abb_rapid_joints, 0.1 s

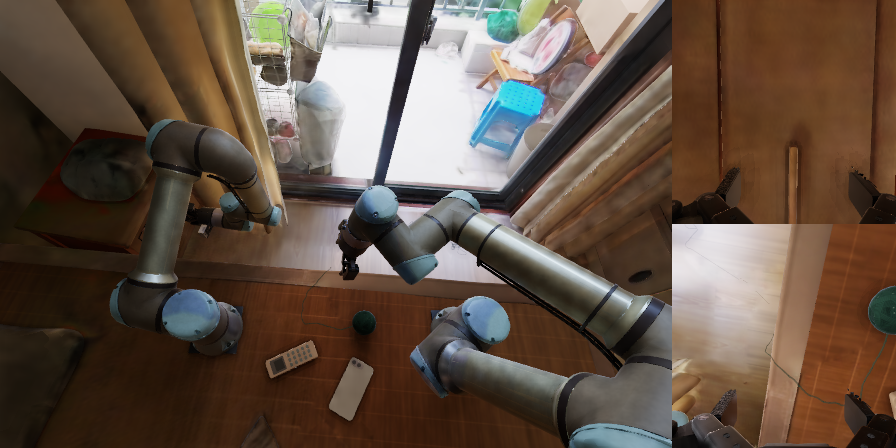R joints 130 -112 131 -118 -83 -55, 162 -6 541, 3 20 -98, -99 -10 -5, 88. L joints 77 -27 110 -81 -5 -91, 475 664 231, 13 99 1, 0 -1 100, 88. Camera -163 21 1349, 47 -1 -88, 1 -100 2
T_ROB_R: MoveAbsJ [129.9,-112.0,130.9,-118.3,-82.9,-54.7], vmax, fine, tool0;
T_ROB_R: g_MoveTo 87.6;
T_ROB_L: MoveAbsJ [77.4,-27.2,110.0,-81.0,-5.2,-91.2], vmax, fine, tool0;
T_ROB_L: g_MoveTo 87.6;

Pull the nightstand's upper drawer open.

T_ROB_R: MoveAbsJ [145.2,-108.8,134.6,-122.3,-85.2,-57.2], vmax, fine, tool0;
